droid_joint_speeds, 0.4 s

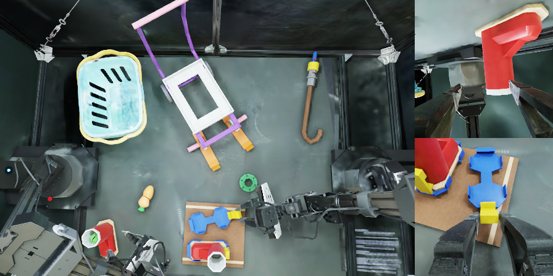R joints 16 11 60 3 -42 -2, -109 -82 49, -22 84 -50, 97 26 1, 22. L joints -38 32 4 -7 110 -4, -186 266 98, 43 71 -55, -84 54 3, 55. Camera 3 7 866, 15 2 -99, 1 -100 -1

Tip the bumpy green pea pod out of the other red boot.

[0.00, 0.00, 0.00, 0.00, 0.00, 0.00, 1.00, -0.11, 0.08, -0.09, -0.17, 0.29, -0.24, 0.06]
